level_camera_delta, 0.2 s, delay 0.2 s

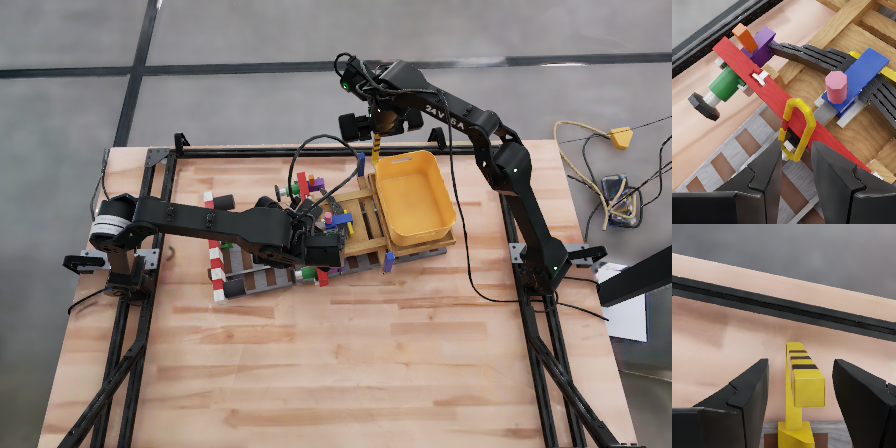R 85 888 653, -6 97 25, 98 1 21, 33. L -80 842 394, 12 76 63, 83 27 -48, 15. Camera 1017, -1 90 43, 100 1 0

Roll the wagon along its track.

R501495498499500499501 L492487503491484490499
